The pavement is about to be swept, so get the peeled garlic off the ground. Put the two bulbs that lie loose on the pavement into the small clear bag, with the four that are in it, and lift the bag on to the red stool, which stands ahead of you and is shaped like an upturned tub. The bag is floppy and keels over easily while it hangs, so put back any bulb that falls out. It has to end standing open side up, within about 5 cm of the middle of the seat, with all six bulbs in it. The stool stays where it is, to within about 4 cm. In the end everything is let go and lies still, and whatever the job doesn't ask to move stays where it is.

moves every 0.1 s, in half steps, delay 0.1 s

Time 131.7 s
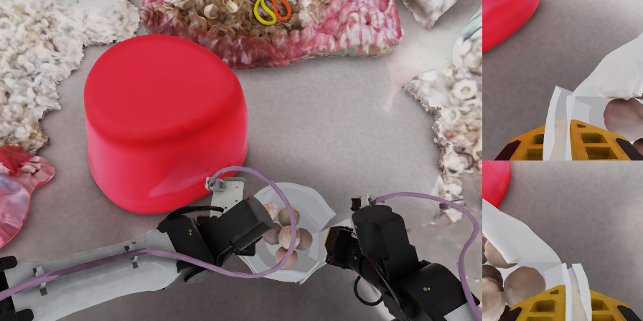C561 R557676305485580559595527487003 L511678311529580552596474487003

hold
hold
hold
hold
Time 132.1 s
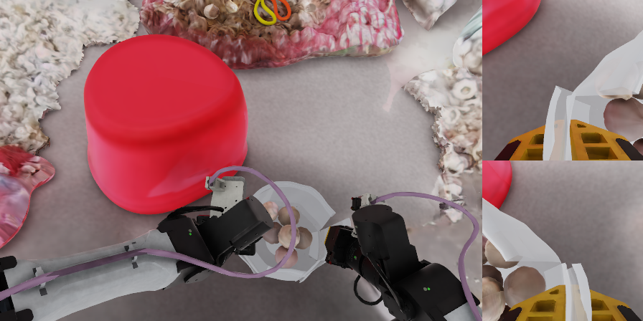C561 R557676306485579559595527487003 L511677311529580553596473487003

hold
R500504498
R503490490492500498500 L486490493496502508500
R507476484486502493500 L471478488491504516500
R501432488486502493500 L458436492489504517500
R498396492484504493500 L450402495487506521500
R496370502488506493500 L448374503487506519500
R496360508490508493500 L450366507489506517500
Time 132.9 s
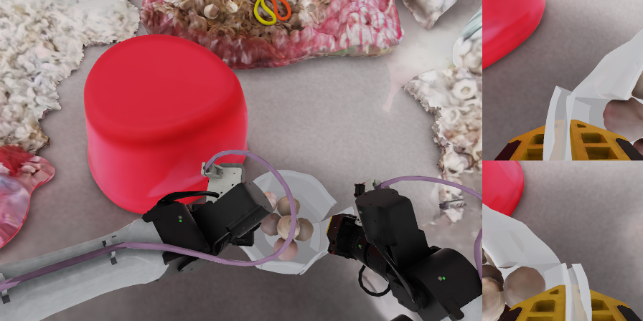C561 R554659308485580559596527488003 L508660314528580553596475487003

R485364521494510494500 L449370517491510514500
R476368535498510494500 L451376526493512510500
R453382560506512496500 L442388547500514504500
R438394579512512499500 L441398567506514500500
